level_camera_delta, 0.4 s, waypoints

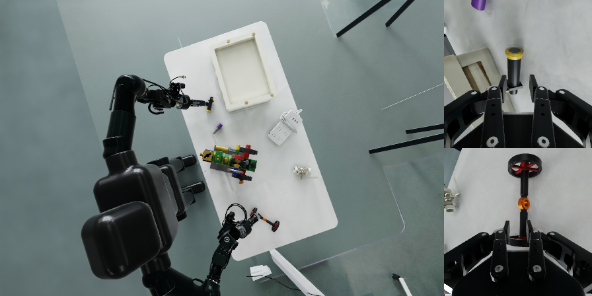R 183 1350 -307, 61 77 21, -42 53 -74, 30. L -95 1379 291, 73 68 6, -68 72 15, 36. Camera 1414, 0 100 4, 100 0 0

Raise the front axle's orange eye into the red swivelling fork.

R500500500500500500501 L482472500500500499502
